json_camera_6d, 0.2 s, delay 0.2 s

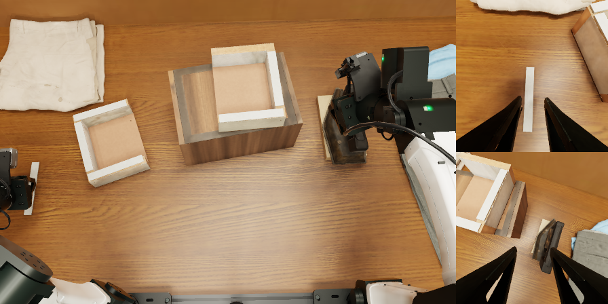R 230 -91 753, -20 -20 96, 93 -36 12, 54. L -470 72 886, 0 -22 97, 100 -4 -1, 36. Camera 907, -1 -35 -94
{"right": {"position": [0.230, -0.091, 0.753], "rotation": [-0.320, -0.913, -0.254, 0.926, -0.358, 0.118], "gripper": 0.054}, "left": {"position": [-0.470, 0.072, 0.886], "rotation": [-0.043, -0.974, -0.222, 0.999, -0.041, -0.014], "gripper": 0.036}}

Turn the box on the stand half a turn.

{"right": {"position": [0.129, -0.123, 0.699], "rotation": [-0.658, -0.631, -0.411, 0.568, -0.774, 0.280], "gripper": 0.054}, "left": {"position": [-0.470, 0.072, 0.886], "rotation": [-0.044, -0.974, -0.223, 0.999, -0.042, -0.014], "gripper": 0.036}}
